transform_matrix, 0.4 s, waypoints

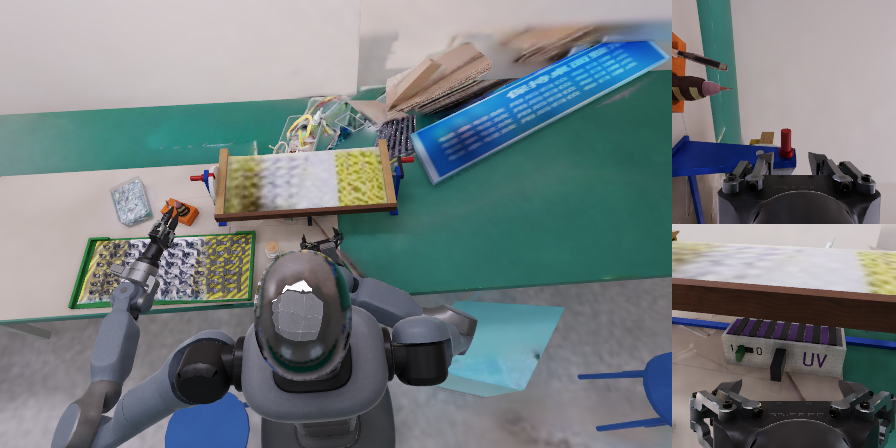R 485 -8 86, 85 18 -50, 20 -98 0, 102. L 514 448 216, 95 -30 0, 0 0 100, 39. Camera -116 -39 1245, 47 -3 -88, -6 -100 0
right matrix: 0.488 0.202 0.849 0.485 0.100 -0.979 0.175 -0.008 0.867 -0.001 -0.499 0.086; gripper: 0.102
left matrix: 0.300 -0.004 0.954 0.514 0.954 0.000 -0.300 0.448 0.001 1.000 0.003 0.216; gripper: 0.039

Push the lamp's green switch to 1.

done
